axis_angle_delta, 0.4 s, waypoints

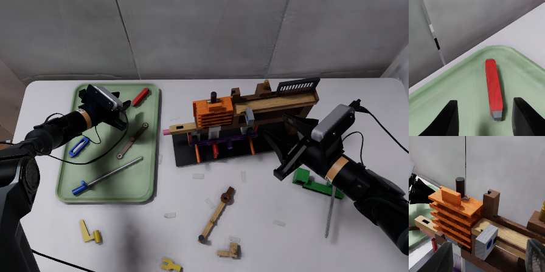R 352 -140 273, 73 64 -24, 67 -74 4, 51. L 546 241 62, 69 -54 -47, -64 -77 -5, 38. Camera 67 12 864, 41 -1 -91, -1 -100 0

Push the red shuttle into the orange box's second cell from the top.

right position: 0.0 0.0 0.0; gripper: 5.2
left position: 0.7 -0.9 -1.2; rotation: -0.97 -0.04 -0.23 2.1; gripper: 3.8
